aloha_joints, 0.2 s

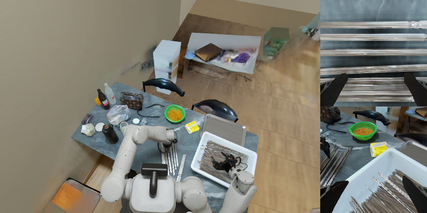R joints -131 -64 167 -129 15 49 82, 255 -403 275, 75 32 -58, 37 -93 -3, 82. L joints 163 104 -124 -79 -109 35 -14, 383 -74 34, 3 -4 -100, -99 -13 -2, 82. Camera -113 -37 1370, 56 3 -83, 5 -100 0
[2.840, 1.810, -2.167, -1.386, -1.905, 0.607, -0.238, 1.00, -2.280, -1.121, 2.907, -2.245, 0.261, 0.847, 1.438, 1.00]

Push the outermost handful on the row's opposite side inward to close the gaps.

[2.944, 1.926, -2.201, -1.162, -1.895, 0.709, -0.299, 1.00, -2.280, -1.121, 2.907, -2.245, 0.261, 0.847, 1.438, 1.00]
